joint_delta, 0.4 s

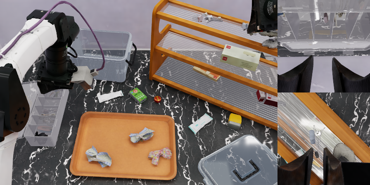R joints -5 113 130 -61 -14 -12, 486 -314 307, 72 17 -67, 23 -97 0, 15. L joints -12 130 123 -87 -12 79, 423 286 128, -1 21 -98, -100 1 2, 27. Camera -115 -3 734, 65 0 -76, 1 -100 0

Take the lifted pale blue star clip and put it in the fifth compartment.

R498438494500496498497 L500500500500500500499
